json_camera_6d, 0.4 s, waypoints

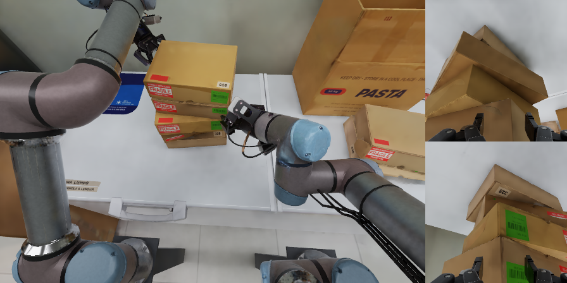R 59 -90 627, -44 -30 84, -83 50 -26, 55. L -190 -303 753, 59 73 36, 62 -69 38, 56. Camera 769, -2 -49 -87
{"right": {"position": [0.059, -0.090, 0.627], "rotation": [0.342, 0.814, 0.470, -0.830, 0.496, -0.256], "gripper": 0.055}, "left": {"position": [-0.190, -0.303, 0.753], "rotation": [-0.519, 0.002, 0.855, 0.619, -0.689, 0.378], "gripper": 0.056}}

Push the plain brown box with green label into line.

{"right": {"position": [0.050, -0.101, 0.644], "rotation": [0.366, 0.807, 0.463, -0.808, 0.523, -0.273], "gripper": 0.056}, "left": {"position": [-0.178, -0.284, 0.751], "rotation": [-0.502, 0.009, 0.865, 0.626, -0.686, 0.371], "gripper": 0.056}}
